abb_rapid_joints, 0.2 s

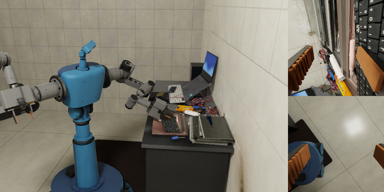R joints -102 0 112 -71 131 29, 263 -492 321, 38 -1 -93, -2 -100 0, 68. L joints 23 49 -116 0 112 -15, 466 430 88, 66 61 -44, -41 -20 -89, 46. Base. Head 36 52. Camera 1409 -946 834, -62 71 -34, 76 66 0
T_ROB_R: MoveAbsJ [-102.3,0.5,111.5,-71.4,130.8,28.5], vmax, fine, tool0;
T_ROB_R: g_MoveTo 68.0;
T_ROB_L: MoveAbsJ [22.7,49.1,-115.7,0.1,112.5,-14.9], vmax, fine, tool0;
T_ROB_L: g_MoveTo 45.9;
Set_base [0.0,0.0,0.0];
Set_head [35.6,51.5];

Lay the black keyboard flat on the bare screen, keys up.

T_ROB_L: MoveAbsJ [29.2,57.7,-114.6,9.0,121.5,-17.8], vmax, fine, tool0;
Set_head [35.4,51.5];
